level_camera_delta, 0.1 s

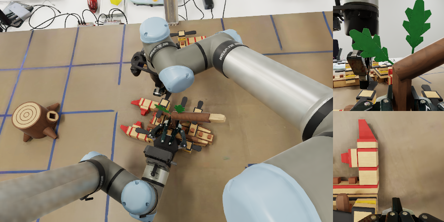R -57 706 403, 0 100 -1, 32 0 95, 0. L -17 674 274, 32 -1 95, 95 0 -32, 25. Camera 786, -6 91 41, 100 7 0

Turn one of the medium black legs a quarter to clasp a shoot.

R503498502500500500499 L500500500500500500475
